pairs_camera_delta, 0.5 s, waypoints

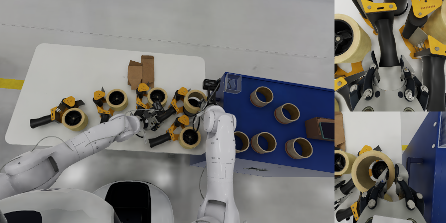R 181 -51 884, -3 -37 93, 99 11 8, 15. L -39 39 936, 62 -11 78, 46 85 -25, 55. Camera 934, 8 -34 -94

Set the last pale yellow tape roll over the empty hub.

R: position x=-6 y=+16 z=+45 rotation rx=+0.0 ry=-0.2 rz=+0.5 grip=-15 | L: position x=+0 y=+0 z=+0 rotation rx=-0.2 ry=+0.0 rz=-0.3 grip=-41
